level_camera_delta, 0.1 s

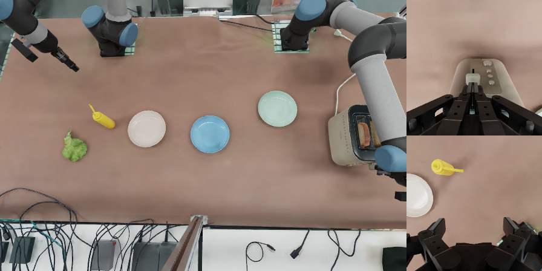R -569 701 487, 2 100 -1, -75 2 66, 85. L 680 869 79, 1 95 32, -100 0 5, 1. Camera 1046, -4 97 25, 100 4 0

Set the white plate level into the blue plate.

R500500500 L501473504494500500540
